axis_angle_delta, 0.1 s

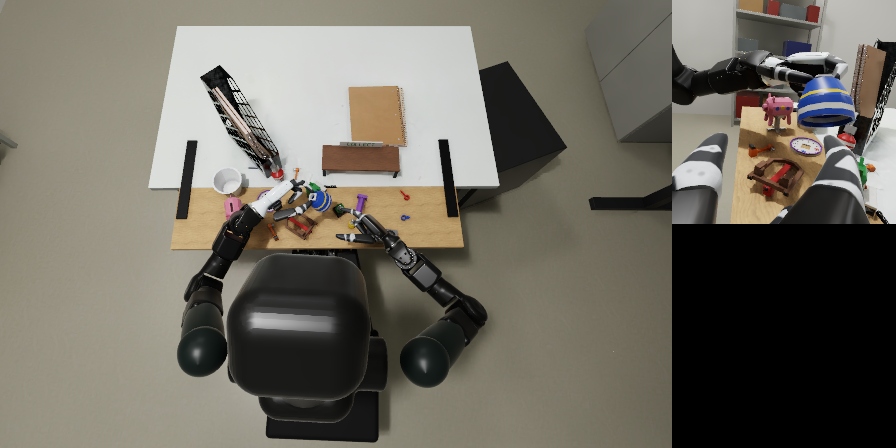R 374 -44 152, 15 99 1, 98 -15 12, 68, tips 12 21 209, 17 105 203, -3 55 138, -25 64 135, -47 75 136. L 429 41 195, -11 -99 10, 98 -10 16, 21, tips 8 56 192, 17 130 185, 25 88 133, 47 96 126, 69 107 120. Camera 31 -35 1120, 32 0 -95, 4 -100 1

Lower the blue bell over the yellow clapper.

right position: 0.1 0.1 0.0; rotation: -0.64 -0.73 -0.22 0.3; gripper: 7.5; thumb: 0.0 0.0 0.0; index: 0.0 -0.1 0.0
left position: -4.1 -1.3 -1.2; rotation: -0.96 0.07 -0.26 7.1; gripper: 0.0; index: 0.0 0.0 0.0
